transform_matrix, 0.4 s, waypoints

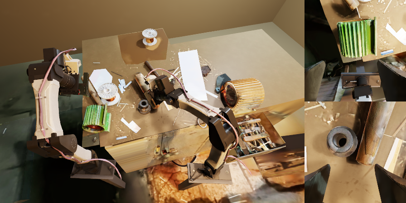R 364 5 294, 51 53 -68, 72 -69 0, 74. L 275 358 455, 45 0 -89, 1 -100 1, 87. Camera -149 -11 1064, 54 2 -84, 4 -100 0
right matrix: 0.466 0.723 0.510 0.364 0.491 -0.691 0.531 0.005 0.736 0.003 -0.677 0.294; gripper: 0.074
left matrix: 0.891 0.009 0.453 0.275 0.012 -1.000 -0.002 0.358 0.453 0.008 -0.891 0.455; gripper: 0.087

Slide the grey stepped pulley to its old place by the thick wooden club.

right matrix: 0.339 0.864 0.372 0.382 0.591 -0.503 0.630 0.063 0.732 0.006 -0.681 0.283
left matrix: 0.891 0.010 0.455 0.275 0.013 -1.000 -0.002 0.358 0.455 0.008 -0.891 0.455
